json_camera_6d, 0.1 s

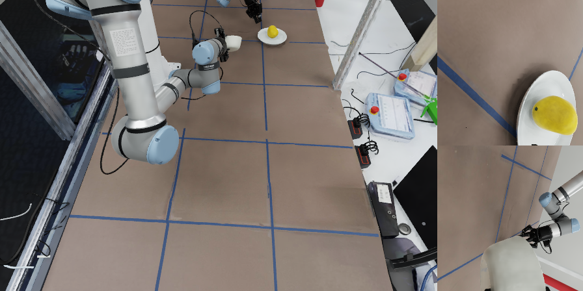R 34 -475 1216, 30 -46 84, -20 -89 -41, 57. L 253 -797 1681, 43 84 35, 50 10 -86, 29. Camera 986, -1 -57 -82
{"right": {"position": [0.034, -0.475, 1.216], "rotation": [-0.933, 0.042, 0.357, -0.198, -0.889, -0.413], "gripper": 0.057}, "left": {"position": [0.253, -0.797, 1.681], "rotation": [0.755, -0.540, 0.372, 0.499, 0.104, -0.861], "gripper": 0.029}}

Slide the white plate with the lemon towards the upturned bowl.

{"right": {"position": [0.034, -0.473, 1.218], "rotation": [-0.924, 0.078, 0.373, -0.235, -0.887, -0.397], "gripper": 0.018}, "left": {"position": [0.253, -0.798, 1.682], "rotation": [0.755, -0.541, 0.371, 0.498, 0.106, -0.860], "gripper": 0.030}}
